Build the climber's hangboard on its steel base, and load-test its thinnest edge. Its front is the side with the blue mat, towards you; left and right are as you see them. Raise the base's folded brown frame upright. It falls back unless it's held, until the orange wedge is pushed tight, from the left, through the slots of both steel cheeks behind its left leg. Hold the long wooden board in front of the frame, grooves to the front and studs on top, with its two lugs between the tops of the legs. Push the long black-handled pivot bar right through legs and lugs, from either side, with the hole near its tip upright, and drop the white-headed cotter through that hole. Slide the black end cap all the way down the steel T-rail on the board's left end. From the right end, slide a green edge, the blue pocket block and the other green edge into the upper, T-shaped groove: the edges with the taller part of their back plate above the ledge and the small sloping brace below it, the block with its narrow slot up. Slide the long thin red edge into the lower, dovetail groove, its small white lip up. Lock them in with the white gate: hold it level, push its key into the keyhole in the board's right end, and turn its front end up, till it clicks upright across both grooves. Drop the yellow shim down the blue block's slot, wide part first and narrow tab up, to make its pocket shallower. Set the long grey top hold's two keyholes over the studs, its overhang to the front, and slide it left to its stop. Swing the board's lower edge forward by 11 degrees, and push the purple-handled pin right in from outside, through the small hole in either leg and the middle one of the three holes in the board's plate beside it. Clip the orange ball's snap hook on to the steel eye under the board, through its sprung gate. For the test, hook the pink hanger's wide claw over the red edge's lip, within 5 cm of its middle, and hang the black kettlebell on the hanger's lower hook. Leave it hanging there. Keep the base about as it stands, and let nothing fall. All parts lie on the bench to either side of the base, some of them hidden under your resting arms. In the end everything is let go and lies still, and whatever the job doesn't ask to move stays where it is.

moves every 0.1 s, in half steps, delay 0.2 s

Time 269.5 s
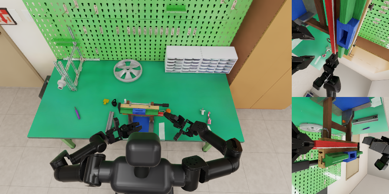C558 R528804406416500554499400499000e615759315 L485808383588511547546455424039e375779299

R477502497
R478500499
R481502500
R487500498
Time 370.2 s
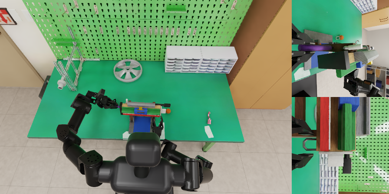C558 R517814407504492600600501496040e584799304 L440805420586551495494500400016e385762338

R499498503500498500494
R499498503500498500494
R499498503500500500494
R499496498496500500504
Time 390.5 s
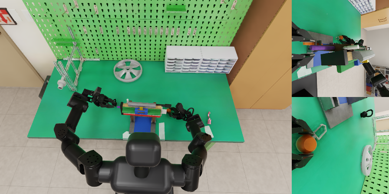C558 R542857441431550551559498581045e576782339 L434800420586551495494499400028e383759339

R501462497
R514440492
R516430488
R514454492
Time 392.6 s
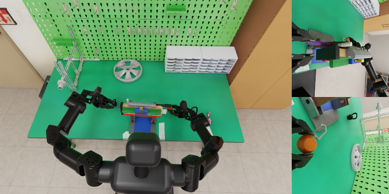C558 R544840438427542554561504579045e594778330 L435792415584555500503496400028e374753330

R505474485502508522490 L512452439494482513500
R504490488501504513490 L509468461498490508500
R506484487501506516490 L524482462496488509500
R508470486501508525490 L540488454491478512500
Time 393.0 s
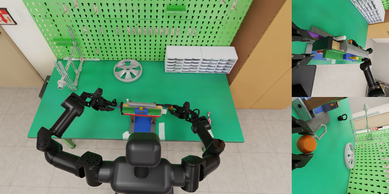C558 R544835436424530558563512576045e596780325 L437784405579561508515493401029e367745321

R509476485501508521490 L539484453494484513500
R508480483500506519490 L545496463495484510500
R508472483500506523490 L556508465492478510500
R510474482500506523490 L560510463492482510500
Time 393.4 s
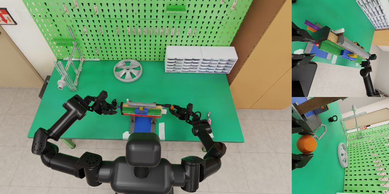C558 R545829434424518562565521573045e598781321 L445783398572568516532489406029e365742318

R514478480499506522490 L562508467494484509500
R515478479500508523490 L564510467494480509500
R516480481499506522490 L562510467493482507500
R514488477497506523490 L560508468493482507500
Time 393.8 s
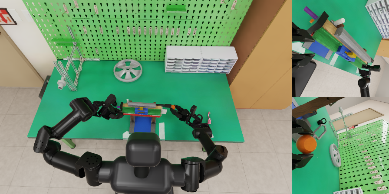C558 R548823432425505566564531570045e599783317 L455786392565573522546486412029e367743322

R517486478497506525490 L563512468492478510500e535530549
R516492476496506524490 L561512470491480508500e534526545
R515496479495506522490 L562516467490482506500
R510498478496504524490 L563518466491480508500
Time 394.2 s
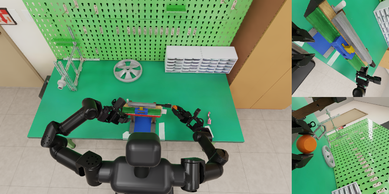C558 R551819428428493569560543567045e600784312 L467788386556578528561485422029e373747330

R508502479495504522490 L562516464491482508500
R501506478493504523490 L563516461491482508500
R494508478494502525490 L564516463491478508500
R492510479493502523490 L562516460491482508500
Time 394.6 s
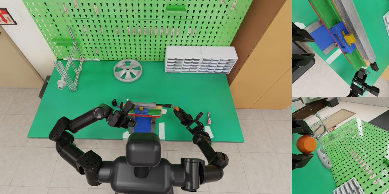C558 R553818424433484572555555563045e600786308 L478791380546583531574484434029e379751338

R486512481493502523490 L564516458489484509500
R479512480491502524490e478526476 L566516459489480509500
R474514481491502524490e476526477 L565516460491482508500
R474514481491504524490 L564516458490482506500e564498543
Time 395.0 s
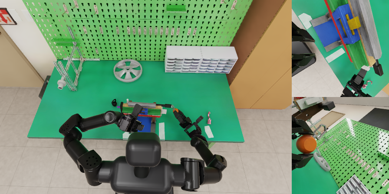C558 R552819421438476574546566560045e598789305 L489794374535588532585485449029e389755346

R467516480491502524490 L566518459490480506500e572490545
R464516480490502522490 L561516462494482509500
R460518480490500522490 L560530472496488505500
R458518481489500521490 L561542484499490503500e564498524
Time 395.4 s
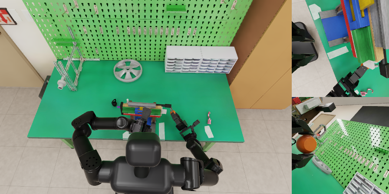C558 R546822418444470577535576554045e593794301 L501797367525592531593487465029e403756354

R452518480489500521490 L556550489501490502500e563498522
R467514485492500514490 L537532491
R461518482491498515490 L529540501503500498500
R450520479489498516490 L531552516509500495500e520494506
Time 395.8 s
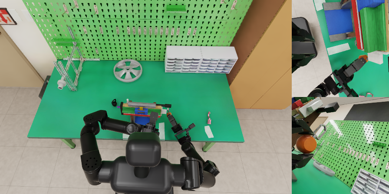C558 R539825414449468580523584549045e589798298 L512805365520592532595488473029e415757359

R436524476487496517490 L531564512507502496500e521492508
R451518481490498513490 L521544511508504498500
R459514483491498512490 L511520503
R463514485492498510490 L505506497
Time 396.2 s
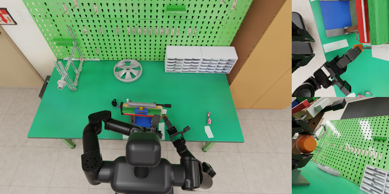C558 R529828411452468582513590542045e584801296 L518815368524590538595487472029e419757360

R465514484494498509490 L503500498e506470510
R471510487495498508490e478510488 L503500498e508464514
R475508490494498506490 L503496501
R483508492496500505490 L502498496
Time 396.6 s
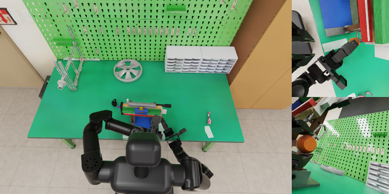C558 R524830409453468583507592539045e581802294 L518816368524590537595486472029e420755360

R484506493496498505490 L502500496
R484506493496498505490 Le508468509
R484506493 Le509462511
R481508493498498504490 L498498504
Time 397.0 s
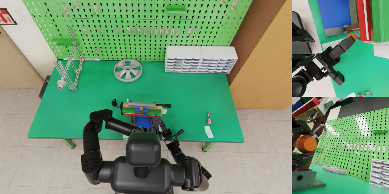C558 R520831407454469583503593536045e578804293 L519816367525590537595486472029e421753361

R487506494
R492502495
Le505482504
Le505484504
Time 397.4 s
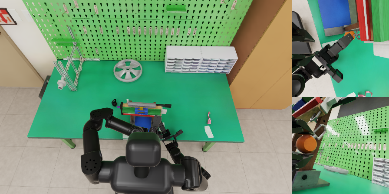C558 R518832407454469583502593535045e577804293 L519816367524589538595487471029e421749362

hold
hold
hold
R497496488497500499490
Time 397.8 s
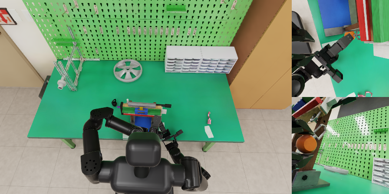C558 R518832407454469583501593536045e577804292 L519816368524589538595487471029e422748363

R498492478
R499492475
R501494478499502498490
R501494483
R499496484
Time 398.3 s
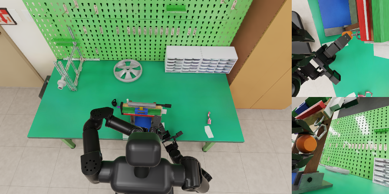C558 R517831403454470584502594534045e579804289 L519816367524589538595486471029e422748363

R501498486
R501498486
R502504487
R502508487
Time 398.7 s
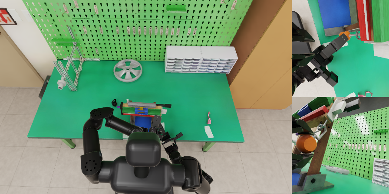C558 R517830400455470584502594534045e579803286 L519816367524589538595486471029e422748363

R502506492
R500510493
R499512494
R499510494
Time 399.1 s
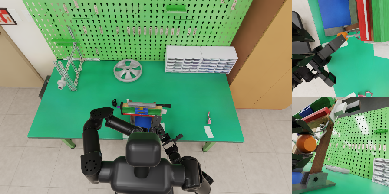C558 R517831398455471584502594534045e580803285 L519816367524589538595486471029e422748363

R499504498
hold
hold
hold
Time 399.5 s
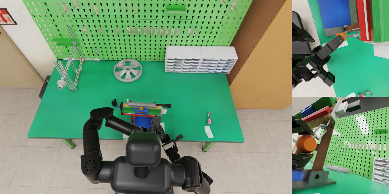C558 R517832397455471584502594534045e579803285 L519816367524589538595486471029e422748363

hold
R500502504508500498490
R501504509515500498490
R501504516520500497490
R499506517520500497490
R497504511511500498526
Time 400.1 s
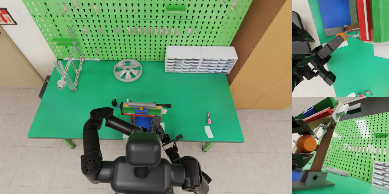C558 R517833398454465582503591541045e577804287 L519816367524589538595486471029e422748363

R499502506502500499526
R501500502500500500521
R501500502500500500506
hold
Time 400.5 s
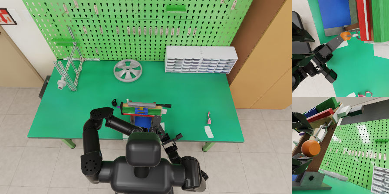C558 R517833399454460579504588547066e574805291 L519816367524589538595486471029e422748363

hold
hold
R525502487
R548506475
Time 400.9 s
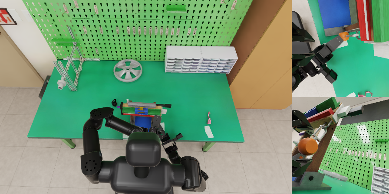C558 R517833399454460579504588547070e574805290 L519816367524589538595486471029e422748363

R564512467
R563512466
R568510481496506486500
R573512497493510474500
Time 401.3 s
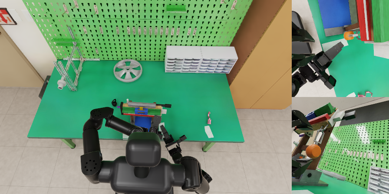C558 R526834395454460579504588547070e579803288 L519816367524589538595486471029e422748363

R558506502495508477500
R558506502495508477494
R566508504492510472494
R559506504494510475500e529480478
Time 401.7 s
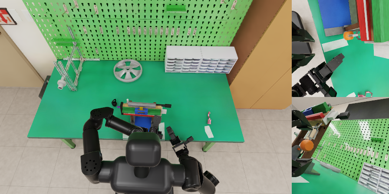C558 R540836394453470583521588543069e588799283 L519816367524589538595486471029e422748363

R558506502495508477495e525480480
R565510502493510474500
R560506503494510475500
R558506502494510475500
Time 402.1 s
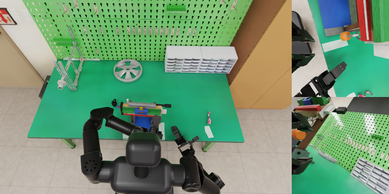C558 R550837396454481587537585538063e594795281 L519816367524589538595486471029e422748363

R565510502493510474500
R559506504494508478500
R559504504494508475493
R566506504494510471493
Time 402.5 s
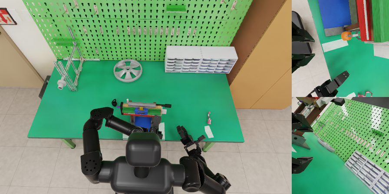C558 R563839397458493591554578531061e600790279 L519816367524589538595486471029e422748363

R559506504495508477495
R556506503494508478495
R566508504492510472500
R557504505495508477500
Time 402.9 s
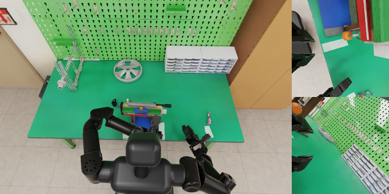C558 R574840398464503593569569524055e605785279 L519816367524589538595486471029e422748363

R557504505495508477500e513484494
R568510503492512472500
R561506504495510477500
R558506502495508477493
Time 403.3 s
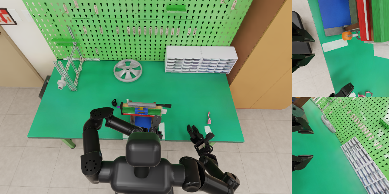C558 R586841400471513595581556517052e608781279 L519816367524589538595486471029e422748363

R569508505492510472493
R560504506494508475495
R559504504494508475495
R567506506493512474500
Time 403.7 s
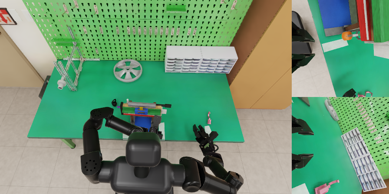C558 R599842401481522596591541509046e611777280 L519816367524589538595486471029e422748363

R556502508495510477500
R554502507495508477500
R558506507494508475500
R558504507494508478500
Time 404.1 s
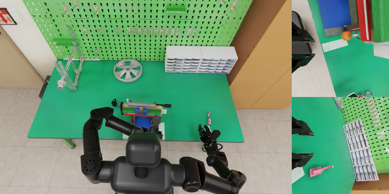C558 R610844402492528596597525501042e613774281 L519816367524589538595486471029e422748363

R533502503497504488500
R525500503498504489493
R527502502497504488493
R528502504497504488495
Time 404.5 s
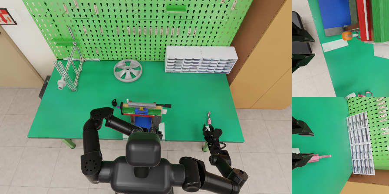C558 R619844402500532595599513496041e615772283 L519816367524589538595486471029e422748363

R525500503498504489500
R518502503499504494500
R515502502499502494500
R515500502499502494500
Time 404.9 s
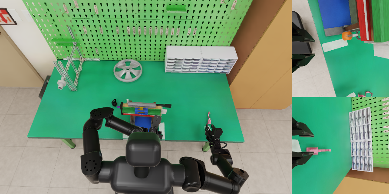C558 R624845403505533594600505493036e615772284 L519816367524589538595486471029e422748363

R517502501499502494500
R517500501499502494500
R510500501
hold
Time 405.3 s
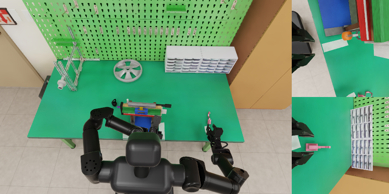C558 R627845403507534594600501492036e615772284 L519816367524589538595486471029e422748363

hold
hold
R506512525
R510524550497502499500
R506518560
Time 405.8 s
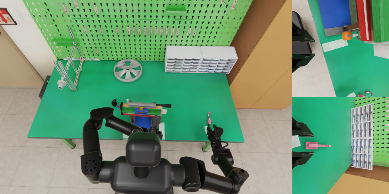C558 R628846404508534594600500492036e614773285 L519816367524589538595486471029e422748363

R503508555
R503508543
R502510538
R500504523501500502464
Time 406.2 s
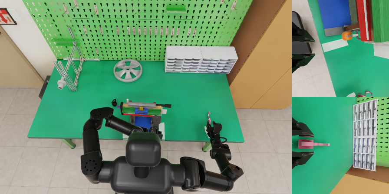C558 R630850414509535593600500491036e610779292 L519816367524589538595486471029e422748363

R497498511501500502464
R499500503500500500475
R498500501500500500491
R498500501500500500490
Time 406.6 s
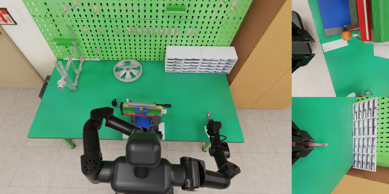C558 R630851417509535593600500491011e608781295 L519816367524589538595486471029e422748363

R497500499500500500490
R499482498
R500464496
R502440487
R501430478
R499456484
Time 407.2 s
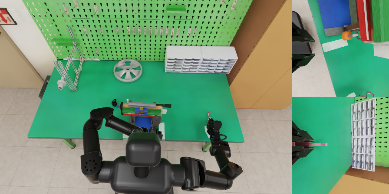C558 R630844416509535593599501490011e611777293 L519816367524589538595486471029e422748363

R499488491
R500504496
hold
hold
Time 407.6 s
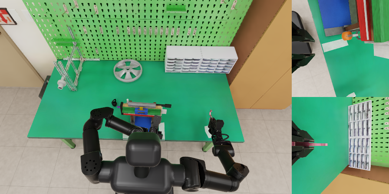C558 R630839415509535593600500491011e615771290 L519816367524589538595486471029e421748363

hold
R471498492499488498490 L487492498498504489500
R442496482498476497490 L476484499495506477500
R433498478497474495490 L463482504495504477500
R431500476495474496490 L462482502495506477500
R427498477497472495490 L463482501494508475500
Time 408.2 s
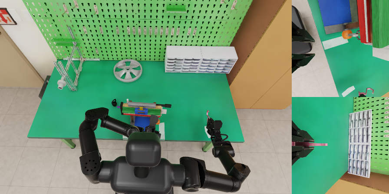C558 R623838413500536593600498500011e617769289 L516814367535587535592476468029e413747360

R433498478497472495490 L463482504494506478500
R431500476497472495490 L464482503495506477500
R430496477497472495490 L463482504496506474500
R433496478498474497490 L463484504495504477500
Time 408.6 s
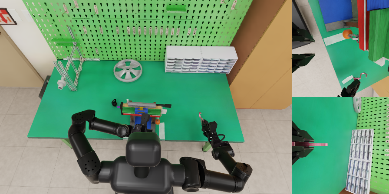C558 R609837408484538591598495519011e619764288 L510810366552581528584459464029e396746353

R434496477497472495490 L460488504494506475500
R430496475498470492490 L461486501493508474500
R441496477499476494490 L459492506495504480500
R440496476498474492490 L461494505495504477500
